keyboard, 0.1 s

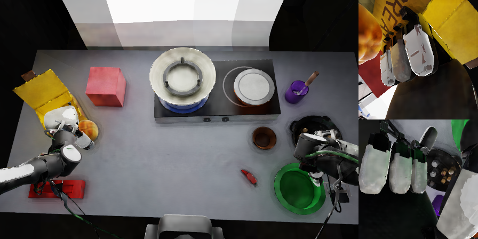R 388 796 122, -18 98 -8, -90 -20 -37, 37, tips 44 103 67, 46 40 74, 26 75 5, 39 74 -10, 51 73 -28. L -357 847 286, 28 94 18, -50 -2 87, 89, tips 12 -131 78, 15 -15 82, 18 -73 13, 35 -73 3, 51 -72 -7. Camera 870, -3 93 36, 100 4 0

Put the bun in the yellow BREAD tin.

R> z5 L> a1 r2 w1 z6
